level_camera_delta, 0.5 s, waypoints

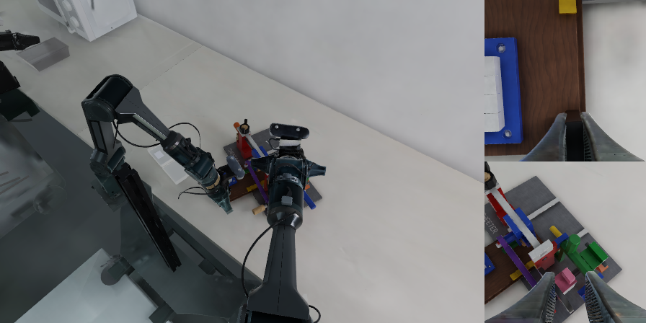R 112 640 456, 14 75 65, 98 -4 -17, 23. L -57 869 488, 23 96 12, 47 0 -88, 11. Camera 907, 0 81 58, 100 0 0

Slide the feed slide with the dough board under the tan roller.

R500500500500500500501 L544501524500501500489
